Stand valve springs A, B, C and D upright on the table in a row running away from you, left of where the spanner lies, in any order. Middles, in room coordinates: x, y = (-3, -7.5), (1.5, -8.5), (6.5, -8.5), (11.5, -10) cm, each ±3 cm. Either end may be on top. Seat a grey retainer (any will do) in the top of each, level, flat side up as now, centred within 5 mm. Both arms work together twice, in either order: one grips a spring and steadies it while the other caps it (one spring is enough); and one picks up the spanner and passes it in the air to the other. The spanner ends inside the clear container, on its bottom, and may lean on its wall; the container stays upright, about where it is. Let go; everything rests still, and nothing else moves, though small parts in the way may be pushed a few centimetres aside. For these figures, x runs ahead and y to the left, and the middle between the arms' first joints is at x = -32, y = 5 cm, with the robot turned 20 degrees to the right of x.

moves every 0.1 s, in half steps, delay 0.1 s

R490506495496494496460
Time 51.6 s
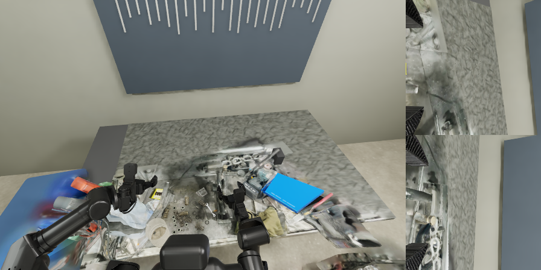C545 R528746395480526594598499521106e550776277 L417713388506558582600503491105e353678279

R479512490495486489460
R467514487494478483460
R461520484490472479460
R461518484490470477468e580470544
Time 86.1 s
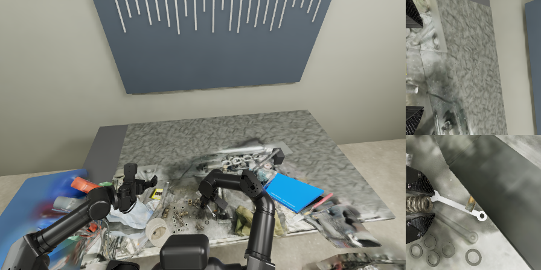C545 R494801384489599509441500419026e554691347 L417713388506558582600503491105e353678279

R504490504500502500490
R509480507500504500490
R511478511498516498490
R509480513496528496490
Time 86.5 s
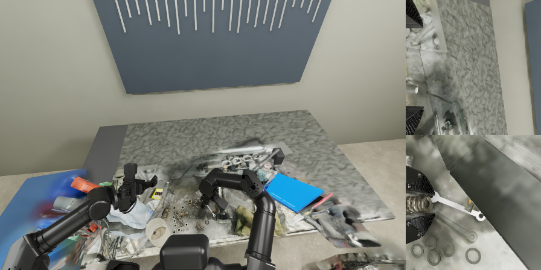C545 R495799384489599508439500421026e554690346 L417713388506558582600503491105e353678279

R507480513495534493490
R509480513495536491490
R507478511495536491490
R503478508493538493490
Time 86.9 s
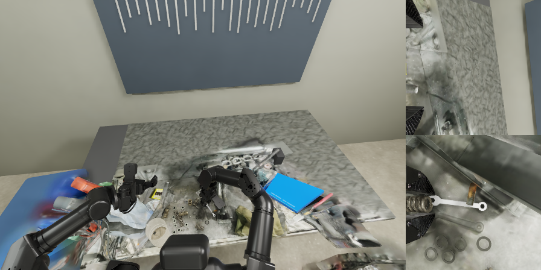C545 R496795385495600505421499439026e551689347 L417713388506558582600503491105e353678279

R497478508492538495490
R495482506495538493490
R492484501495538493490e500504502
R490484497492536495490e504508500
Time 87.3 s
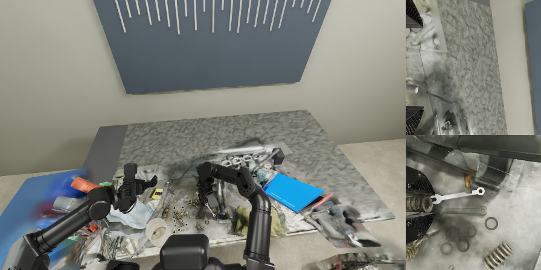C545 R495791384501600499407500463026e548687347 L417713388506558582600503491105e353678279

R487488493490538499490
R488490495490538499490
R489490493490538499490
R487490493492538499490
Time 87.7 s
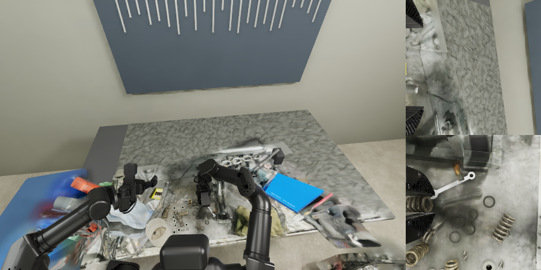C545 R492788383500600491400499490026e549688347 L417713388506558582600503491105e353678279

R489490491492538499490
R489490489490536499490e520508498
R489490491490536501490e522512498
R479492486489538505490
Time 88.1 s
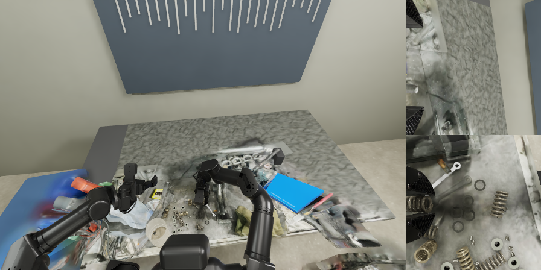C545 R490786381498599485402501518026e551688347 L417713388506558582600503491105e353678279

R481490486490538503490
R485488489490536503490
R485488491489536505490
R485488491491538507490
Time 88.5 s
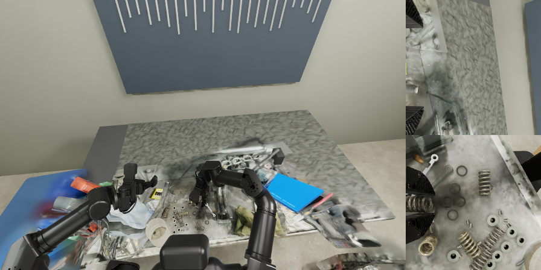C545 R486785378490597478411501545026e555688346 L417713388506558582600503491105e353678279

R483488492491538507490
R483486490491536507490
R483486492493536507490e531504491
R485484493493536509490e533506489
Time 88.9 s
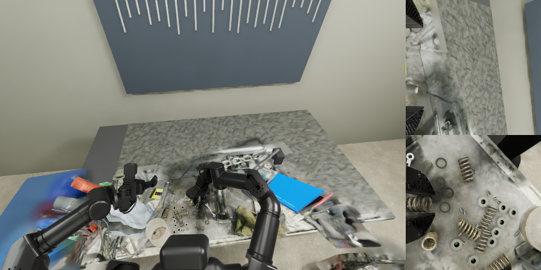C545 R483783376478595476427500568026e559687344 L417713388506558582600503491105e353678279

R481486490491536511490
R483486490493536509490
R482484494495536512490
R484482497495536514490
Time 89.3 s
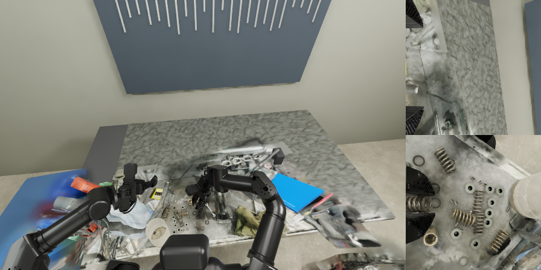C545 R479781374465591478448500585026e565687342 L417713388506558582600503491105e353678279

R486482497495536514490
R484482497495536512490
R484482497495536514490
R486482499497534516490e540524484
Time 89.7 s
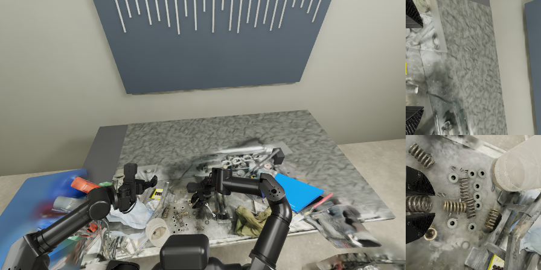C545 R476777374451586487473500596026e572688339 L417713388506558582600503491105e353678279

R488482499497534516490e540530482
R484482497499536516490
R482486498501534516490
R482492498500534518490
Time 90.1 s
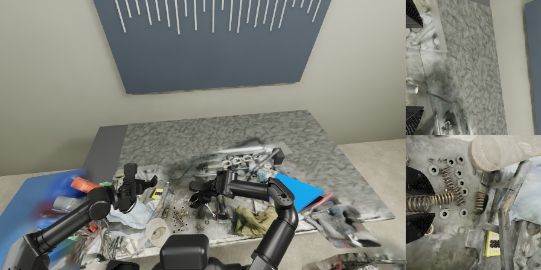C545 R473774374440580500500499600026e579693335 L417713388506558582600503491105e353678279

R488504499500534518490
R492514497502532520490
R494520495502532520490
R499524494502532520490
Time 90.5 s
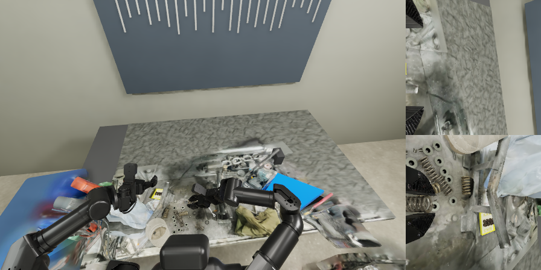C545 R470774376431570519525499597026e586699331 L417713388506558582600503491105e353678279

R499524494506530523490e531562467
R501528494506528523490e527564466
R501526492508528525490
R501524494512528525490
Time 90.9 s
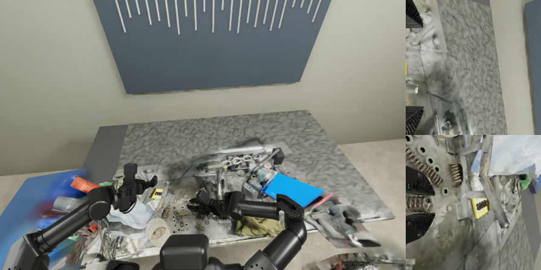C545 R470778377427556539546498589026e591711325 L417713388506558582600503491105e353678279

R503532488512524525490
R501532488512522523490
R505528492505514513490
R501524492505508513490
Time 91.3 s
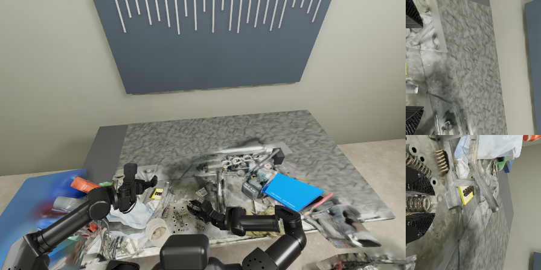C545 R470781376427539556561499579026e593722320 L417713388506558582600503491105e353678279

R502514504514512517490
R502526496511512515490
R501526494511510515490
R500520498514510517490
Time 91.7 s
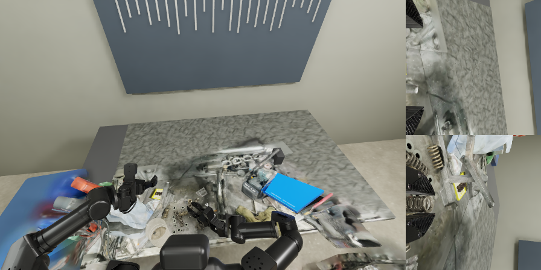C545 R470783376428524565567499575026e591730318 L417713388506558582600503491105e353678279

R502524498511508515490
R502520498503504506490e491530487
R502510500
hold
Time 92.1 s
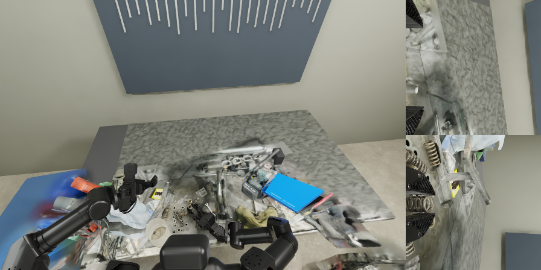C545 R470786376429514569570500572026e587738317 L417713388506558582600503491105e353678279

hold
hold
R502512500
R502524500
R500524498
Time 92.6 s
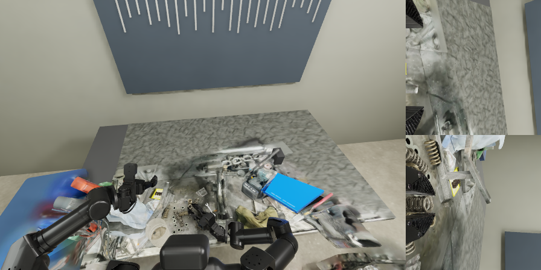C545 R470787376429514569570500571026e587738316 L417713388506558582600503491105e353678279

R498520498
R498514498
R496510498
R496504498500500500514
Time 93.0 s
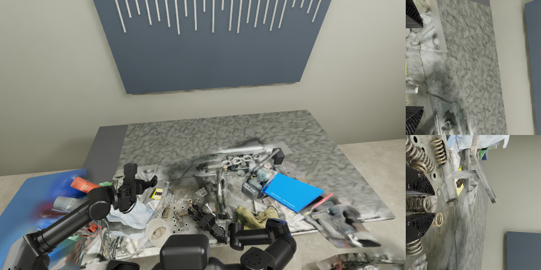C545 R471791377429514569570500571026e586740316 L417713388506558582600503491105e353678279

R496502498500500500513
R498500498500500500510
hold
R498484498
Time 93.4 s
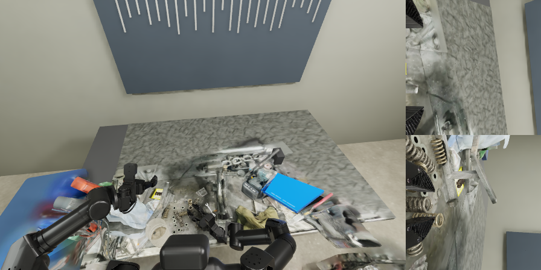C545 R470791376429514569570499571037e586740316 L417713388506558582600503491105e353678279

R498466498
R502454502496502500500
R502456504492504499500
R501460506482510498500
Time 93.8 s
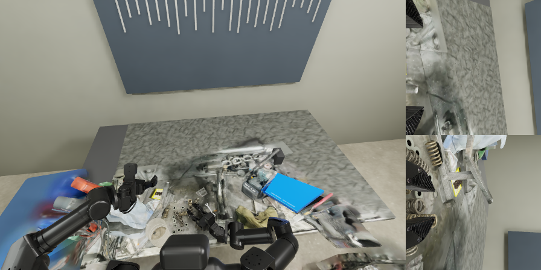C545 R470786376430517570571501571037e588737316 L417713388506558582600503491105e353678279

R501470506472516495500
R501468508468518495500e505480507
R501468512470518495500e501482510
R505472516470518497500
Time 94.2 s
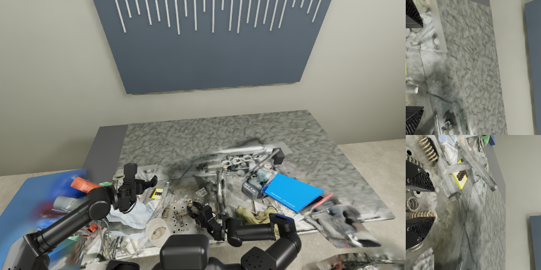C545 R472783377440536572579512560037e590732318 L417713388506558582600503491105e353678279

R505478516470518497500
R504478520470518495500
R502482520470518495500
R504482524472518495500
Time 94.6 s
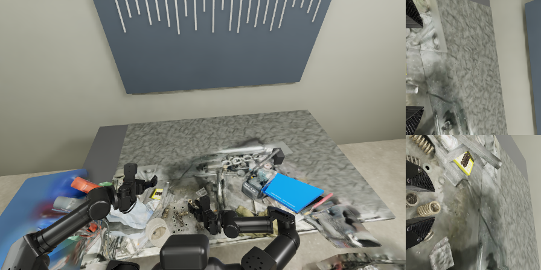C545 R474781380453556568588522543037e588728323 L417713388506558582600503491105e353678279

R506488525470518495500
R507488529470518495500
R507490529470518495500
R507492529470520493500e469494527
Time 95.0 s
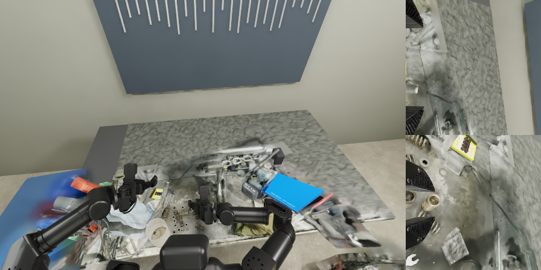C545 R476781383464574557593527524037e583725329 L417713388506558582600503491105e353678279

R508492527470520493500e468496525
R506492525470520497500
R510494527470520495500
R510496527468520495500
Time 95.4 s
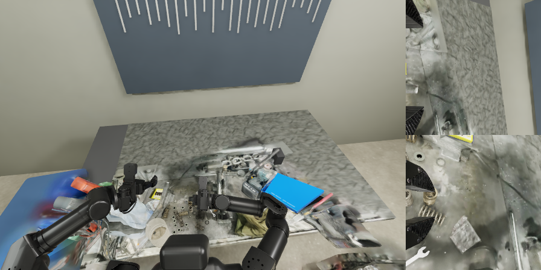C545 R478782387475587542597525504037e576723335 L417713388506558582600503491105e353678279

R508496527468520495500
R508500527470520493500
R508502523468520495500
R506508519468520495500e457472526
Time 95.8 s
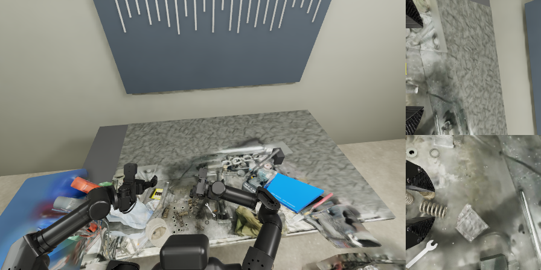C545 R480783390484596522597519485037e568720340 L417713388506558582600503491105e353678279

R506510519469520493500e455472526
R507506515482512494500
R503508510486510497500
R502512502480512496500
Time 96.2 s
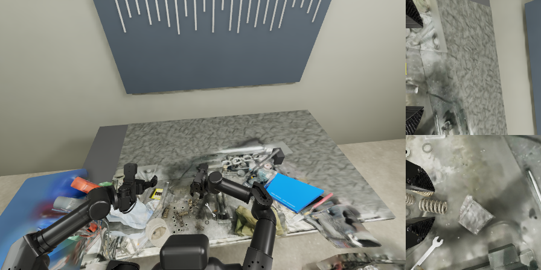C545 R481785392489599505595512471037e560717344 L417713388506558582600503491105e353678279

R500512504478512496500
R502512504478512496500
R502512504478514496500
R500512502480512496500
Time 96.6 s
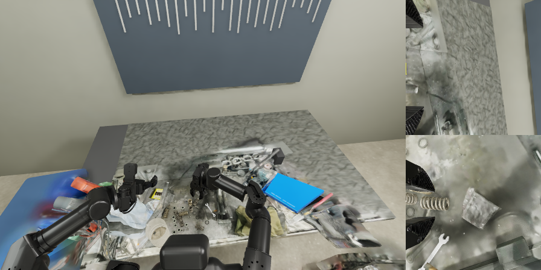C545 R482787392492599490592504461037e554718346 L417713388506558582600503491105e353678279

R498506502490506499500
hold
hold
hold
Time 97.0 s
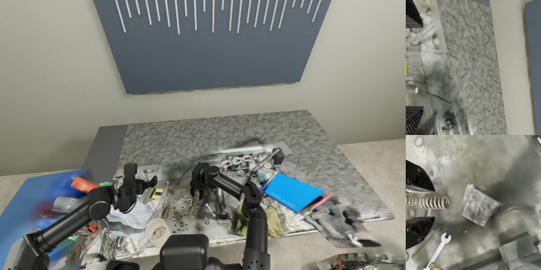C545 R482788393493598484591500458037e549719346 L417713388506558582600503491105e353678279

hold
R498508500498500502500
R498518498494500503500
R498528498492500503500
R498532498489502505500
R498538498494502503500
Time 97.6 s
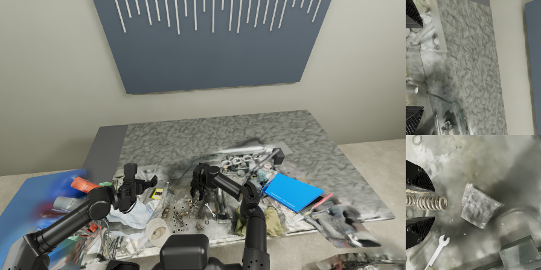C545 R481792392490597479591500458037e548721346 L417713388506558582600503491105e353678279

R500542500e483532492
R500536498e485532493
R496528496
R498516500
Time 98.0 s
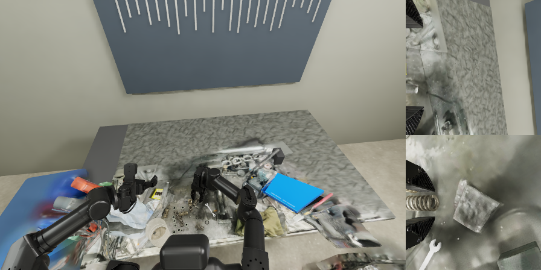C545 R481799392489597478590500457037e545725345 L417713388506558582600503491105e353678279

R498510500
R500506500500500500478
R500504500500500500478
R500502500500500498484
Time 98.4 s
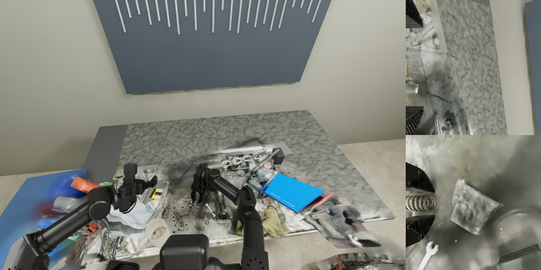C545 R481801392489597478590501457029e544726345 L417713388506558582600503491105e353678279

R500502500500498498492
R504490502500498500492
R508480503502500500492
R509462507514494499490
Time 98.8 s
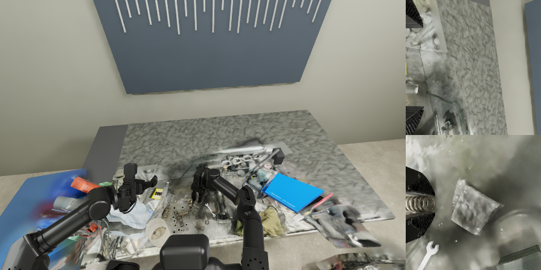C545 R481800392489597478591500457024e545726345 L417713388506558582600503491105e353678279

R509448511526488498490
R504438502532486501490
R503436490534484501490
R496444474536482501490
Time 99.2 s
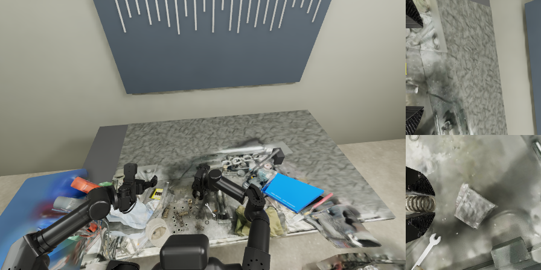C545 R483791393491599495593506465024e555723344 L417713388506558582600503491105e353678279

R489452463536482501490
R486462455536482499490
R486470451536482499490e543468488
R485480446534482499490e537466491
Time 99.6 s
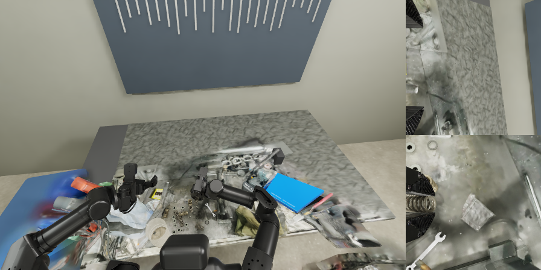C545 R481782387490597521597514478024e567721340 L417713388506558582600503491105e353678279

R492484451536482497490
R488500451534482499490
R488512451532482499490
R490522451530482499490e509506493
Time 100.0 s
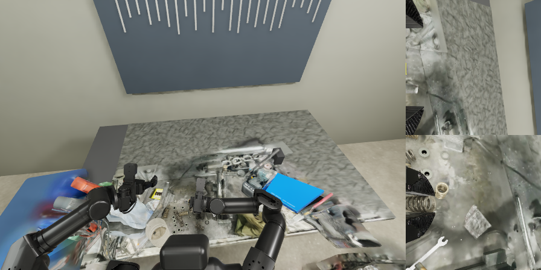C545 R479779379487588545598518494024e572719338 L417713388506558582600503491105e353678279

R492526455530484499490e505508494
R496526461532484497490
R496528461532484497490
R494530461530482497490
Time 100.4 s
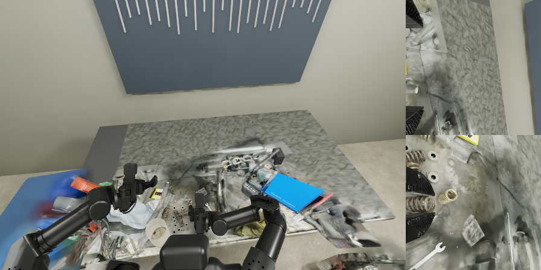C545 R477782372481573565598516510024e574722336 L417713388506558582600503491105e353678279

R495526465528484499490
R498520478516492499490
R500518480514492497490
R497508488522490498490
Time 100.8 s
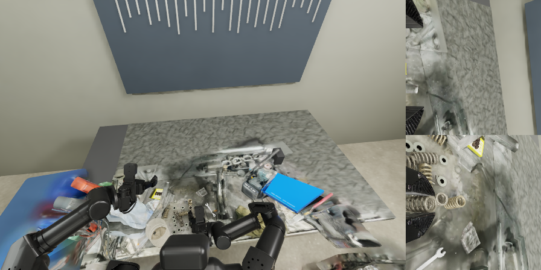C545 R476785367474560576597513522024e574729334 L417713388506558582600503491105e353678279

R499518484520490498490
R499516486524490498490
R499514486528488499490
R501516488516492497490e515534469
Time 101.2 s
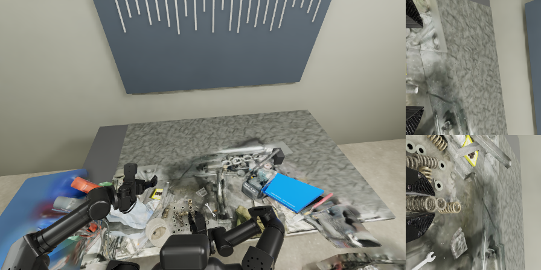C545 R475786365468545584594508532024e574734331 L417713388506558582600503491105e353678279

R501514492518490498490e521536464
R502504498530488501490
R506512497518494498490
R506514497
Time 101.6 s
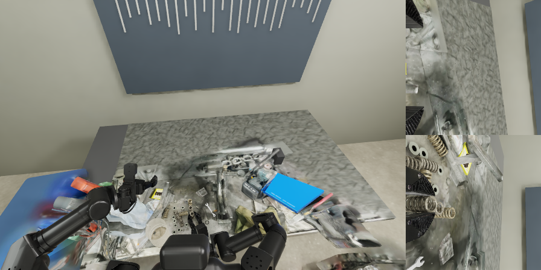C545 R475787364461530587592501540024e577739326 L417713388506558582600503491105e353678279

hold
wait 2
R498510500
R498522498
R498524498
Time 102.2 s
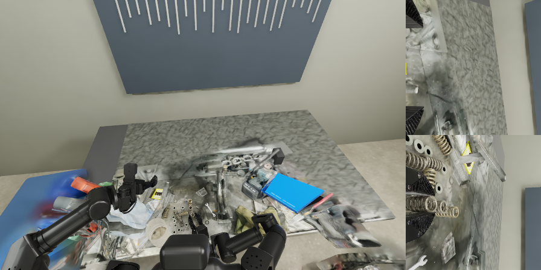C545 R475789364462530588592500540024e577741325 L417713388506558582600503491105e353678279

R500522498e508522475
R498512498e513520473
R506510501
R502504502500500500514
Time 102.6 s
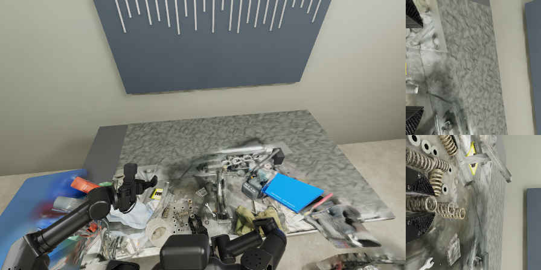C545 R474793363461530587592500540024e577744322 L417713388506558582600503491105e353678279

R502504502500500500514
R504502502500500500512
R502500500500500500505e507506489
R507496487e516508479
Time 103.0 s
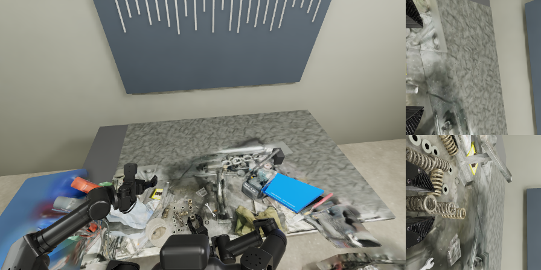C545 R475793363461529587591500541037e578744321 L417713388506558582600503491105e353678279

R513490473
R519490466496500498500
R521490466494498495500
R514494479e526498474
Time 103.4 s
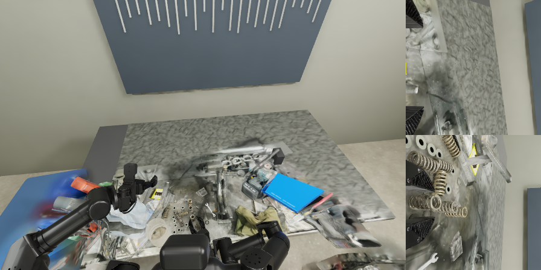C545 R477792358462531587591500541037e581744318 L417713388506558582600503491105e353678279

R507496493489492489500e528484484
R505500494480488480500
R504486500480486478500
R502484502480484478500
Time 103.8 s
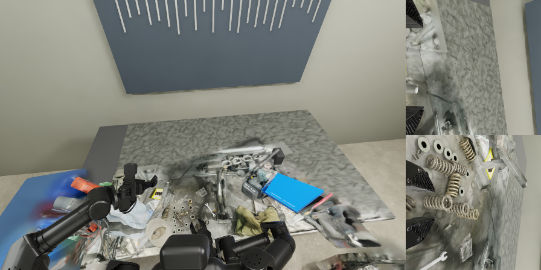C545 R479793355461546580588495547037e586740317 L417713388506558582600503491105e353678279

R502482502480484478500
R502482504482484478500e504456524
R502482504482484478500e497458528
R504486504480486478500
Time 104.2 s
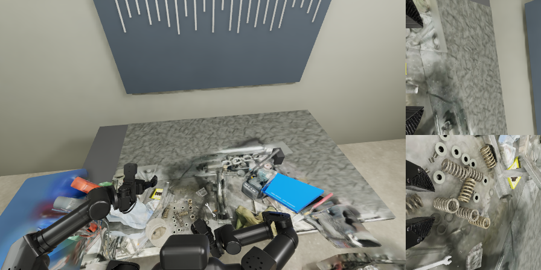C545 R481794353462566565581489558037e587730323 L417713388506558582600503491105e353678279

R499484508480484478500
R499486510480484478500
R501484512482486476500
R501486508482484476500
